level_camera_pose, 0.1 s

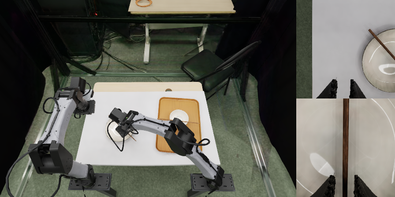R -163 934 416, -25 94 24, 69 1 72, 23. L -327 780 454, -1 97 26, 100 1 1, 17. Camera 979, -2 83 56, 100 3 0
R459733354475594524569501572023 L418695364499597526600501501017

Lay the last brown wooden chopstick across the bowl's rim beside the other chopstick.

R460734354475594523569501572000 L418695364499597526600501501016
